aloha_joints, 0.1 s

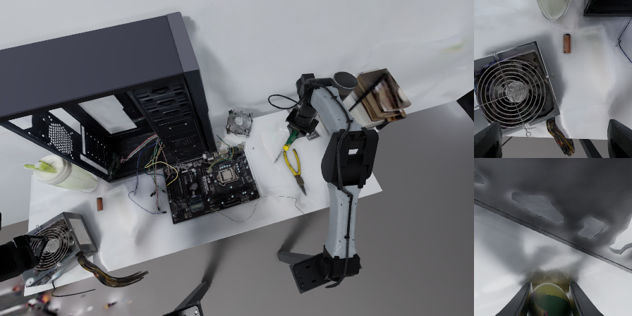R joints -14 145 126 -75 -3 39, 457 -355 14, -5 8 -100, -80 -60 0, 26. L joints 40 90 95 -73 17 36, 299 434 251, 46 -1 -89, 0 -100 1, 74. Camera 149 -10 771, 35 -12 -93, -33 -95 0
[0.692, 1.577, 1.661, -1.277, 0.302, 0.630, 0.75, -0.248, 2.527, 2.192, -1.311, -0.060, 0.679, 0.27]

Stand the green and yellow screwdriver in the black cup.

[0.692, 1.577, 1.661, -1.277, 0.302, 0.630, 0.76, -0.245, 2.524, 2.188, -1.321, -0.055, 0.673, 0.15]
